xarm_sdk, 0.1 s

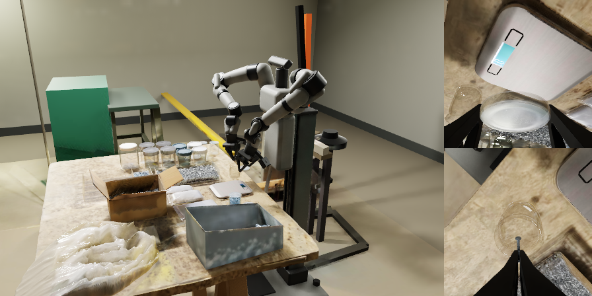R 227 -11 103, -10 3 -99, 71 70 -5, 2. L 244 156 122, 16 -30 -94, 87 49 -1, 55. Camera 917 1698 831, -32 -88 -34, -94 34 0
right.set_servo_cartesian([227.0, -11.4, 103.5, -177.0, -5.5, 134.2])
right.set_gripper_position(14)
left.set_servo_cartesian([243.9, 156.4, 122.0, -179.3, 20.1, 119.9])
left.set_gripper_position(518)

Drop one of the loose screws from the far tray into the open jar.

right.set_servo_cartesian([226.6, -11.8, 88.0, -176.9, -5.7, 134.4])
right.set_gripper_position(0)
left.set_gripper_position(424)
